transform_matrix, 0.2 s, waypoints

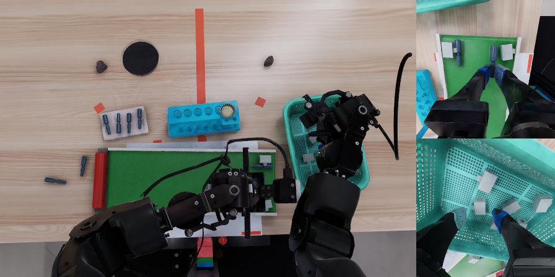R 294 -251 34, 0 0 -100, -86 -50 0, 40. L 175 -105 72, -1 -34 -94, -100 2 0, 7. Camera 159 3 856, 16 -2 -99, -3 -100 1
right matrix: 0.502 -0.865 -0.002 0.294 -0.865 -0.502 -0.004 -0.251 0.002 0.004 -1.000 0.034; gripper: 0.040
left matrix: -0.022 -1.000 -0.006 0.175 -0.940 0.023 -0.340 -0.105 0.340 -0.002 -0.940 0.072; gripper: 0.007

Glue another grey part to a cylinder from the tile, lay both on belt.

right matrix: 0.503 -0.864 0.002 0.295 -0.864 -0.503 0.001 -0.250 0.000 -0.003 -1.000 0.026
left matrix: -0.021 -1.000 -0.009 0.173 -0.944 0.022 -0.330 -0.101 0.330 0.002 -0.944 0.057; gripper: 0.000
